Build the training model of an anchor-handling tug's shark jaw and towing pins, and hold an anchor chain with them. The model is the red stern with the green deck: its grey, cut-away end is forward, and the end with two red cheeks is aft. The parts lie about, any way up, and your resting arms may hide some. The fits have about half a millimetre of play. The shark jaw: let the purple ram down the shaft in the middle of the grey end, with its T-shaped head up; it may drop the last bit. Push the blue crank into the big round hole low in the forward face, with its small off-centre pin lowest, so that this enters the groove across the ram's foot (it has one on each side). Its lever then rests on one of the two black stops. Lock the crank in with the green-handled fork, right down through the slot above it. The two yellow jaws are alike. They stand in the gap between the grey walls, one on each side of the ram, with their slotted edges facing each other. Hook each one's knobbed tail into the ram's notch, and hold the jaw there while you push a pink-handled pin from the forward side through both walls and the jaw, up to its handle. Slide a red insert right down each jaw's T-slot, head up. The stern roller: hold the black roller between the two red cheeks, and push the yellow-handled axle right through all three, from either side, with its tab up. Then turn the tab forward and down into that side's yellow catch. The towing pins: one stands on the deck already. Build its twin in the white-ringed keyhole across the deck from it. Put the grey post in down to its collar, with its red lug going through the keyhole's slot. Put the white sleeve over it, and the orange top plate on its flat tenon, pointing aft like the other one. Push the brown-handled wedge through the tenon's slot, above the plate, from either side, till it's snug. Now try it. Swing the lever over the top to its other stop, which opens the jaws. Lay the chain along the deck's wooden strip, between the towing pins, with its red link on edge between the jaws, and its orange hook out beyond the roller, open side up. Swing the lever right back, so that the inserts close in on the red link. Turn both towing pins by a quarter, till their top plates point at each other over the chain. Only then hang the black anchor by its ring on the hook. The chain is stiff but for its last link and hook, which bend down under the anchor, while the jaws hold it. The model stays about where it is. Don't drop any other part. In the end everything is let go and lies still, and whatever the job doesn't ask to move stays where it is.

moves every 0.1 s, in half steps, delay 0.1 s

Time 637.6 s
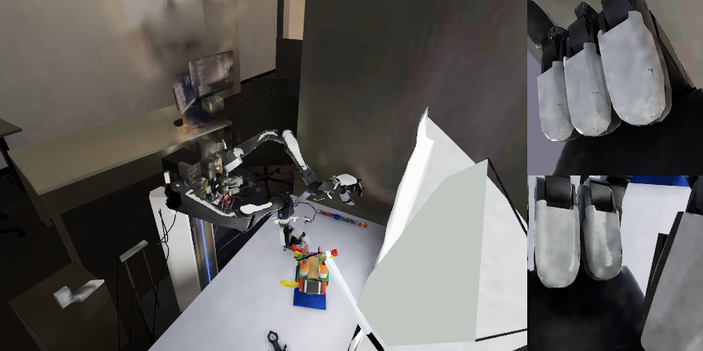C532 R545753504556519419526404495029 L616735569567559455572463559041

L458558524492482519500
L460554522492484517500
L460554524492482519500
L459552526491480521500
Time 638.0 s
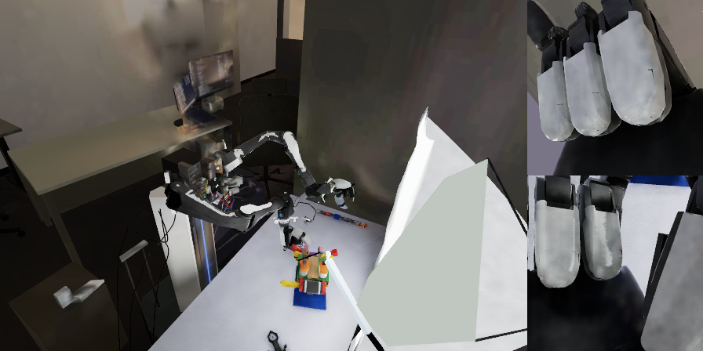C532 R545753504556519419526404495029 L609745574565564460567475569041

L466542523494482517500
L471534518495484515500
L474530515495486513500
L479524514495486511500
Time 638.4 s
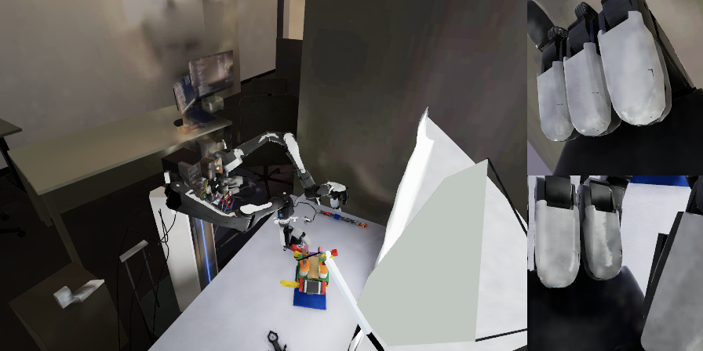C532 R545753504556519419526404495029 L602753578562570464561486578041

L483520513496488509500
L488516510496492507500
L490514506496492507500
L491514504496490507500
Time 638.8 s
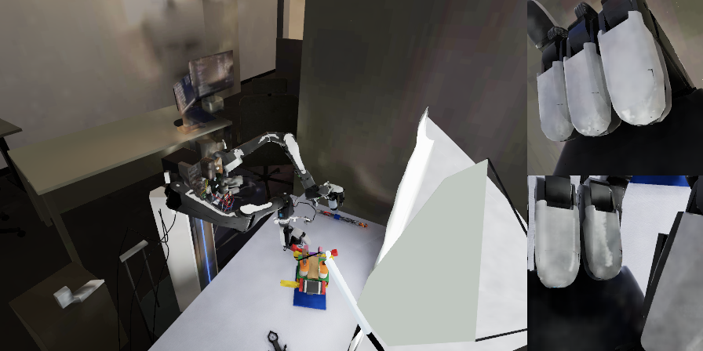C532 R545753504556519419526404495029 L599757580560572467556492583041

L491512504494488507500
L492512500494488509500
L496508501497492505500
L498506498497494505500
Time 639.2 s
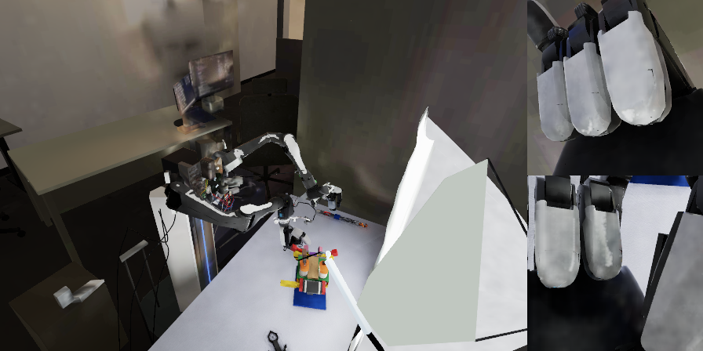C532 R545753504556519419526404495029 L597759581559575469550496586041

L498508500496492507500
L500504498495494503500
hold
hold
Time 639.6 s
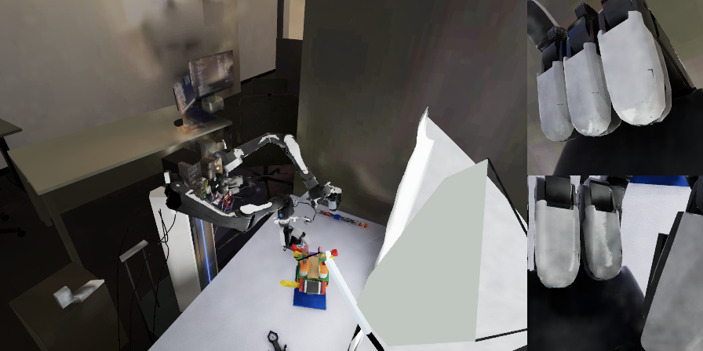C532 R545753504556519419526404495029 L597760581557576470547499588041

hold
L500518500
L502532500
L500538500
L496526499502498502500
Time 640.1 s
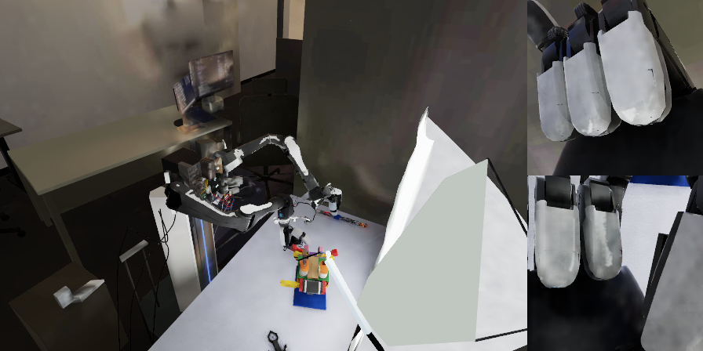C532 R545753504556519419526404495029 L597763581558576470547500588041

L498520500
L500518500
L502518500
L500520502
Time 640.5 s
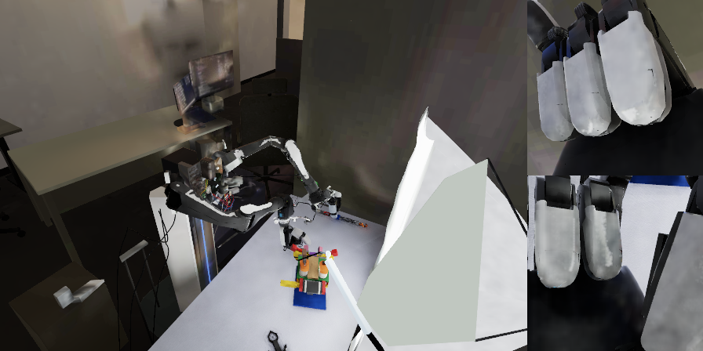C532 R545753504556519419526404495029 L597766581558576470546500589041

L498514500
L498514502
L500514502
L500514502
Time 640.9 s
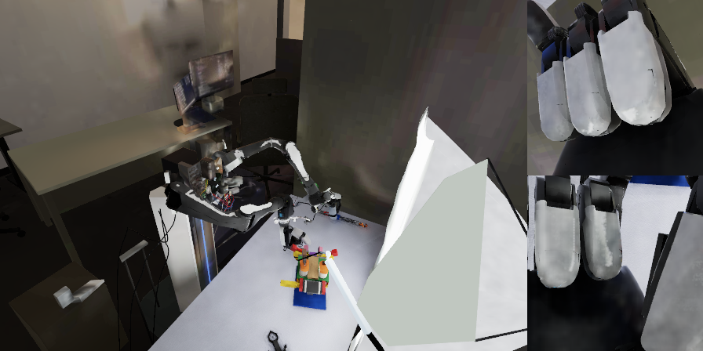C532 R545753504556519419526404495029 L597769580557576470546500589041

L500508500500500500461
L500504502500500500461
L500502502500500500476
L499500504500500500483
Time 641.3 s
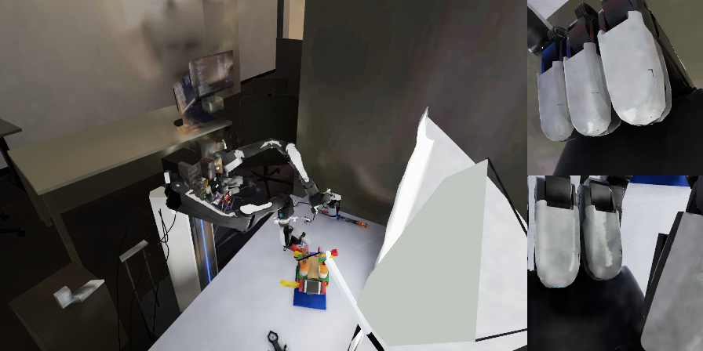C532 R545753504556519419526404495029 L597770580557576470546500589021

L499500504500500500483
L500500502500500500483
hold
hold
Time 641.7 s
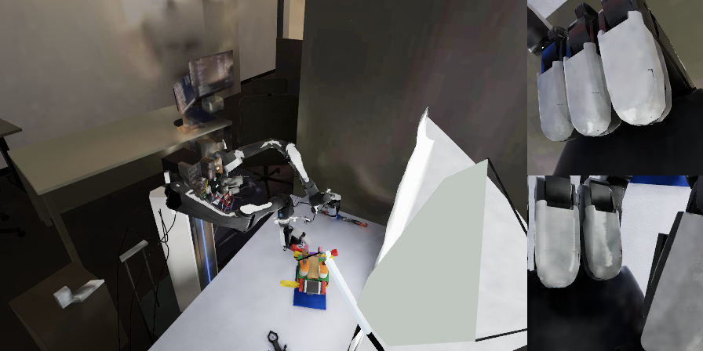C532 R545753504556519419526404495029 L597770581557576470546500589021

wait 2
R487500503 L500486498500504500490
R474500509 L501470496500506500490
R459500511 L498452479497514503490
R452500514 L500436463495518505490
R463506508 L504448472496512501490
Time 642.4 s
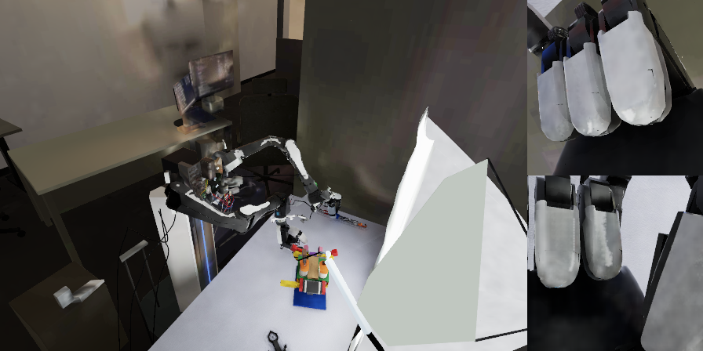C532 R540752506555518419525403495029 L596766577552578466552503586021

R474506505 L501452469496508501490
R479502502 L491452457495510505490
R477502503 L490446444491510504490
R483504502 L488446444491510502490
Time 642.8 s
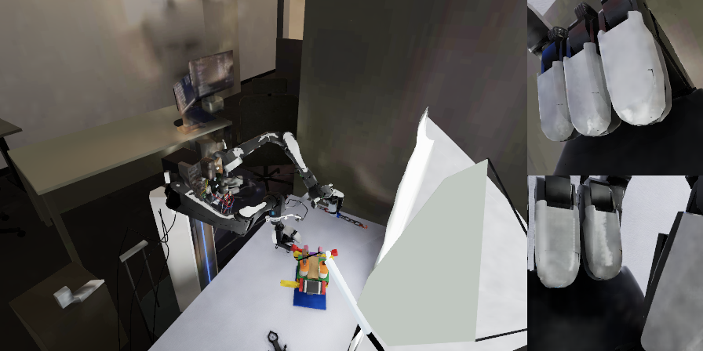C532 R535752507556519419525403495029 L594758569546579459558508581021

R491504502 L487448446491512502490
L484450443489512502490
L482450443490512500490
L478452442492514498490
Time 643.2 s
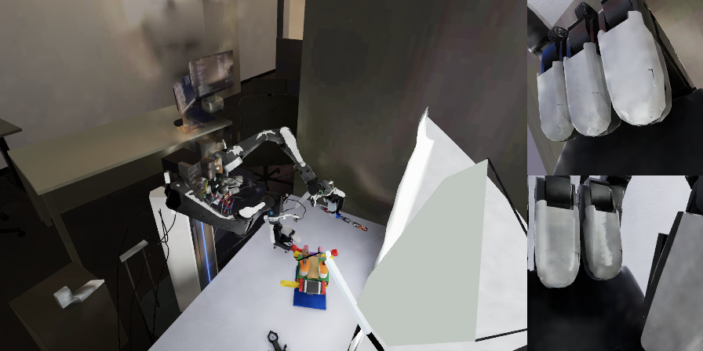C532 R534752507556519419526403495029 L591750559541578452563514576021

L478454442493514496490
L476456441493516496490
L474456441493516496490
L474456441493516494490
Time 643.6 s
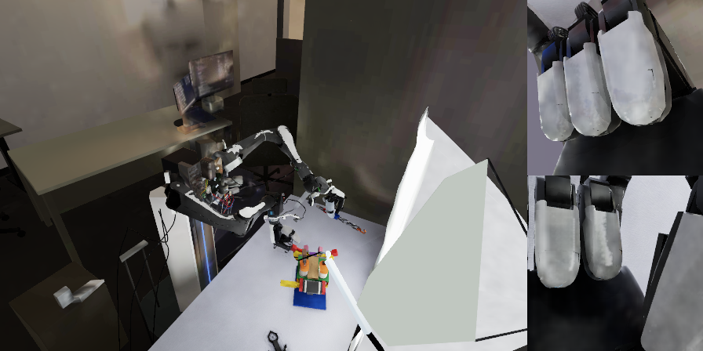C532 R534752507556519419526403495029 L585742546535575443572518567021

L483472464495510495490
L481472463495512495490
L477466454497516495490
L474458443495520493490
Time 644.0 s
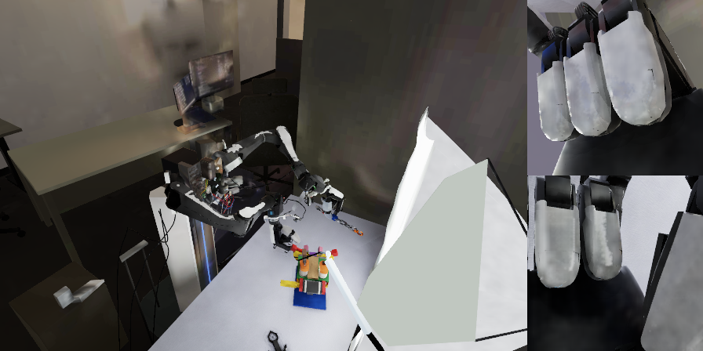C532 R534752507556519419526404495029 L581736538531572438578518560021

L482474459495512495490
L480476459495512493490
L474470451497516493490
L469464438498522491490
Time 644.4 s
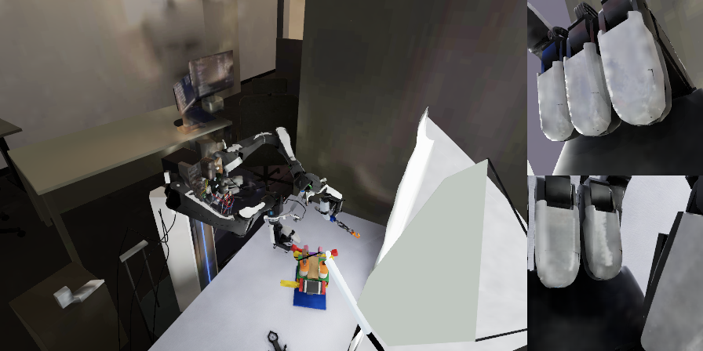C532 R534752507556519419526404495029 L577732531528570434583517553021

L476474452497516493490
L474474451497516493490
L471468445498518491490
L469462436496522489490
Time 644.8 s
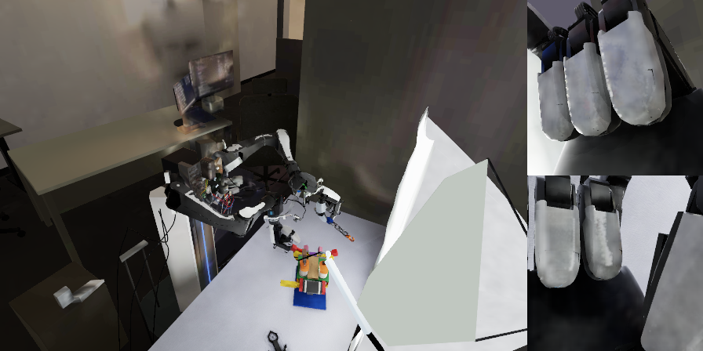C532 R534752507556519419526404495029 L571726520522568430590514542021

L477474454497516493490
L475476454500514492490
L473470447500518490490
L469464438501522488490
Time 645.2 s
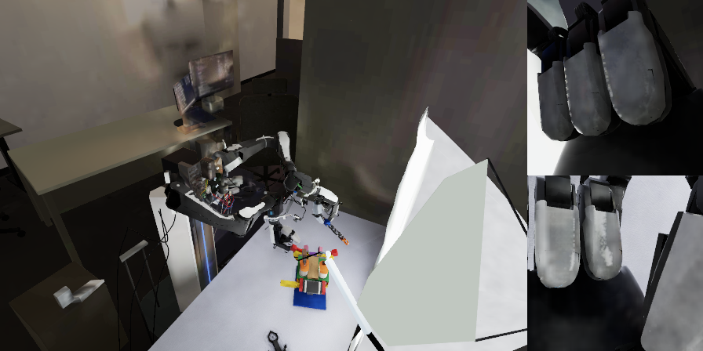C532 R534752507556519419526404495029 L567721512518567428594510532021

L476476452497516493490
L478476450499514494490
L476472443502516492490
L472466432502518490490
